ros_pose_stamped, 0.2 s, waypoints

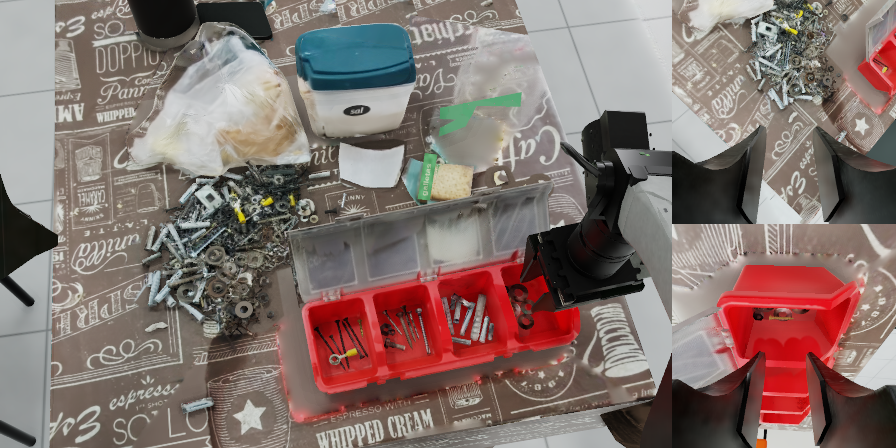R 316 -211 73, 3 2 -100, -97 -22 -4, 33. L 312 309 237, 58 -57 -58, -56 -80 22, 38. Camera -1 -1 868, 45 3 -89, 1 -100 -2
right_pose: {position: {x: 0.3160, y: -0.2106, z: 0.0732}, orientation: {x: -0.783, y: 0.622, z: -0.006, w: 0.019}}
right_gripper: {position: 0.0334}
left_pose: {position: {x: 0.3124, y: 0.3092, z: 0.2370}, orientation: {x: 0.862, y: -0.219, z: 0.395, w: 0.231}}
left_gripper: {position: 0.0378}

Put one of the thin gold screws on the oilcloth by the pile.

right_pose: {position: {x: 0.3242, y: -0.2062, z: 0.0541}, orientation: {x: -0.780, y: 0.625, z: -0.018, w: 0.023}}
right_gripper: {position: 0.0320}
left_pose: {position: {x: 0.3124, y: 0.3092, z: 0.2368}, orientation: {x: 0.862, y: -0.219, z: 0.395, w: 0.232}}
left_gripper: {position: 0.0383}
